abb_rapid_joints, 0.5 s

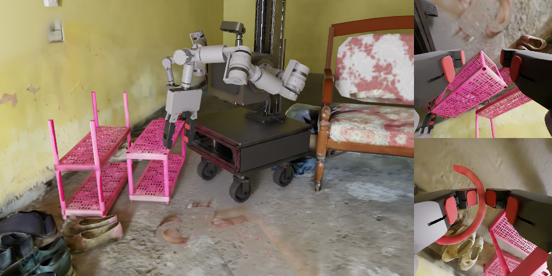R joints -11 -38 -9 -93 96 84 145, -42 -708 222, -17 12 -98, 4 99 12, 3. L joints -30 95 22 -64 53 -73 22, 405 38 387, 10 -15 -98, 99 8 9, 106. Camera 1239 1547 1042, -52 -78 -34, -83 56 0
T_ROB_R: MoveAbsJ [-10.9,-38.3,-9.5,-93.4,95.5,83.6,145.2], vmax, fine, tool0;
T_ROB_R: g_MoveTo 2.9;
T_ROB_L: MoveAbsJ [-30.3,95.1,22.1,-64.4,52.9,-73.4,21.8], vmax, fine, tool0;
T_ROB_L: g_MoveTo 106.0;

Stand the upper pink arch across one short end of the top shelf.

T_ROB_R: MoveAbsJ [-28.1,-31.1,19.7,-95.1,122.9,94.6,145.9], vmax, fine, tool0;
T_ROB_R: g_MoveTo 0.0;
